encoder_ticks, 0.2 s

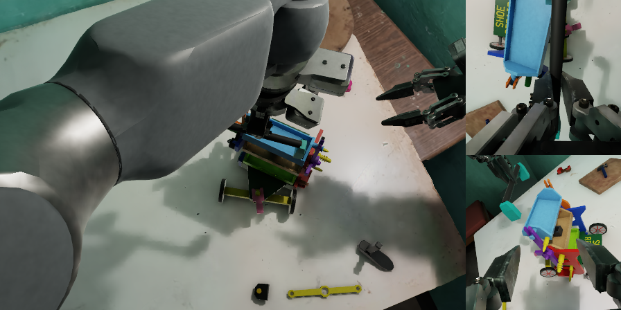R joints 55 47 -114 74 101 -2 -73, 507 -93 277, -14 89 -43, 93 -3 -38, 60. L joints 93 78 -61 -96 -72 18 59, 450 115 283, 1 0 -100, -98 20 -1, 12. Camera 183 140 922, 33 2 -94, 6 -100 0
2672,2582,753,2891,3198,2031,1221,60,3110,2932,1359,953,1224,2257,2715,12

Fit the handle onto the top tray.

2672,2582,753,2891,3198,2031,1221,60,3132,2948,1338,988,1241,2229,2733,0
